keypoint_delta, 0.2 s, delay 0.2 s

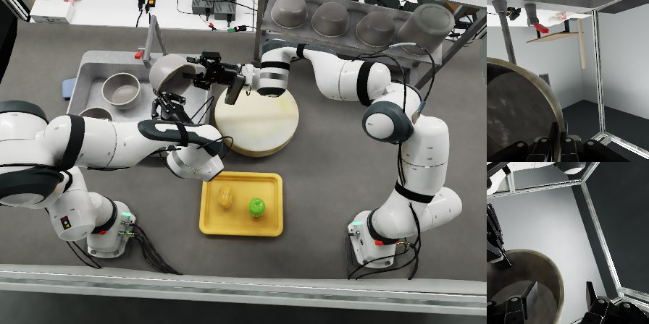R -173 794 627, -91 -40 -12, 35 -89 30, 60. L -279 854 574, -59 -10 80, -80 -10 -60, 8. Camera 1220, 1 94 35, 100 -1 0

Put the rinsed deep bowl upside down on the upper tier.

R483496503502503500494510499 L497504501506498503493497493
